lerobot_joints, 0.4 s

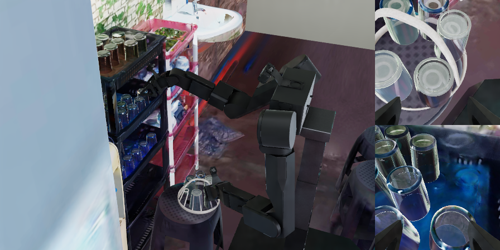R joints -48 10 6 -61 -17 14 47, 706 -212 89, 85 23 -48, 26 -97 -1, 62. L joints -9 -6 -27 86 -2 -22 -29, 281 -16 -241, 45 -57 -69, -75 -66 5, 61. Camera -167 1402 1137, 31 -76 -56, -93 -38 0
{"right_j1.pos": -47.6, "right_j2.pos": 10.4, "right_j3.pos": 5.7, "right_j4.pos": -61.1, "right_j5.pos": -17.1, "right_j6.pos": 14.0, "right_j7.pos": 47.4, "right_grip.pos": 62, "left_j1.pos": -8.8, "left_j2.pos": -5.8, "left_j3.pos": -26.9, "left_j4.pos": 85.8, "left_j5.pos": -1.5, "left_j6.pos": -21.7, "left_j7.pos": -29.1, "left_grip.pos": 61}

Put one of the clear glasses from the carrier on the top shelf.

{"right_j1.pos": -46.0, "right_j2.pos": 9.9, "right_j3.pos": 5.4, "right_j4.pos": -64.4, "right_j5.pos": -15.7, "right_j6.pos": 10.6, "right_j7.pos": 47.8, "right_grip.pos": 64, "left_j1.pos": -8.0, "left_j2.pos": -5.3, "left_j3.pos": -27.2, "left_j4.pos": 82.9, "left_j5.pos": -2.3, "left_j6.pos": -21.5, "left_j7.pos": -27.0, "left_grip.pos": 62}
